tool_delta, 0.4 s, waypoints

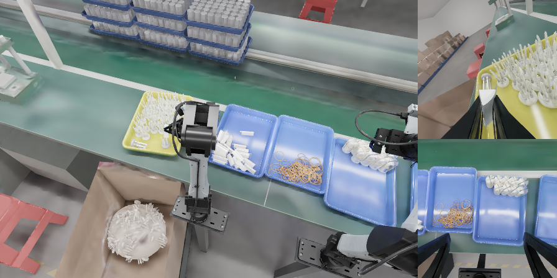R 523 611 365, 13 88 45, 95 2 -30, 98. L -172 803 577, -98 18 11, 18 48 86, 16. Camera 923, -1 84 55, 100 1 0

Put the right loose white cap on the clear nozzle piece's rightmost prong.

R500500500 L490484501500497452495
